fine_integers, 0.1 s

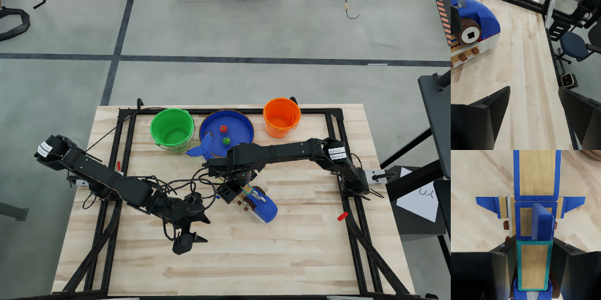R -5 -36 113, 0 0 -100, 71 -70 0, 31. L -169 83 170, -30 -69 -66, -94 10 33, 59. Camera -297 9 1021, 43 1 -90, -1 -100 -2
-456,-3590,11281,-28952,-12164,-8,3111,-16943,8268,17013,16705,-16001,3662,5868

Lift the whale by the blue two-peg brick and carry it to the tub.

-463,-3588,11352,-28941,-12159,-16,1588,-16955,8272,16997,16698,-16004,3649,5798
